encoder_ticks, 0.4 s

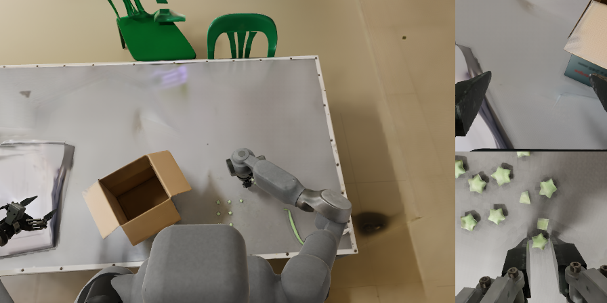R joints -13 61 -46 77 148 30 74, 463 -135 14, 4 -8 -100, -94 -35 -1, 22. L joints 102 -45 -87 -86 -24 10 74, 305 582 274, 71 -38 -59, -49 -87 -3, 88. Camera -1 -36 1453, 39 -1 -92, 0 -100 1
1904,2743,1523,2923,3736,2385,2893,22,3210,1538,1054,1066,1770,2165,2885,88

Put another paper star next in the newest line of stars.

1899,2744,1527,2919,3735,2379,2892,13,3210,1538,1054,1066,1770,2165,2885,88
